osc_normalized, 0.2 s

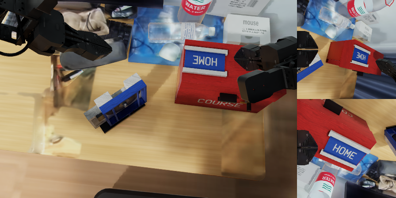R 496 -150 248, 48 27 -84, 73 40 55, 0. L 464 190 273, 18 -68 -71, -97 -26 0, 2. Camera 155 49 835, 33 4 -94, 11 -99 0

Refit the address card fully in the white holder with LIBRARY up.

[0.026, 0.004, -0.108, -0.002, 0.013, -0.001, 1.00, 0.000, 0.000, 0.000, 0.000, 0.000, 0.000, 0.97]
